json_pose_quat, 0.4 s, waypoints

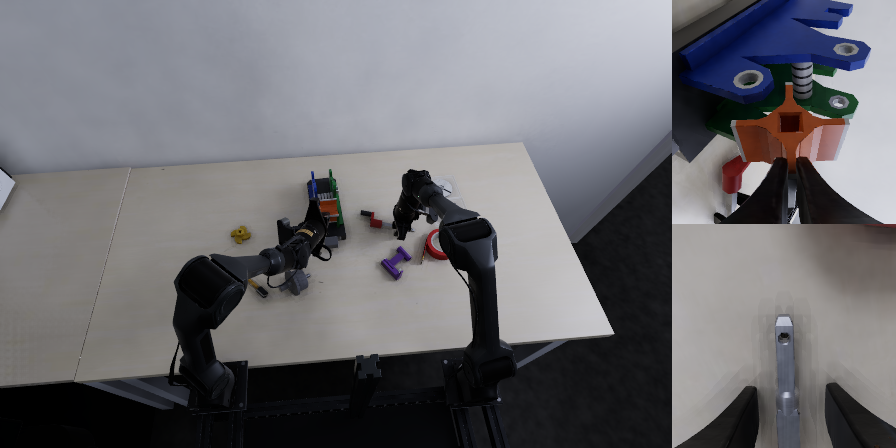R 446 -178 13, 2 8 -100, -98 20 0, 36. L 408 47 136, 81 -34 -48, 51 0 86, 5. Camera -173 20 1005, 54 0 -84, -2 -100 -1
{"right": {"position": [0.446, -0.178, 0.013], "rotation": [0.031, -0.634, 0.772, 0.026], "gripper": 0.036}, "left": {"position": [0.408, 0.047, 0.136], "rotation": [0.450, 0.665, 0.546, 0.241], "gripper": 0.005}}

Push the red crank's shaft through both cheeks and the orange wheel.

{"right": {"rotation": [0.037, -0.636, 0.770, 0.029], "gripper": 0.000}, "left": {"position": [0.407, 0.048, 0.135], "rotation": [0.451, 0.663, 0.546, 0.243], "gripper": 0.000}}
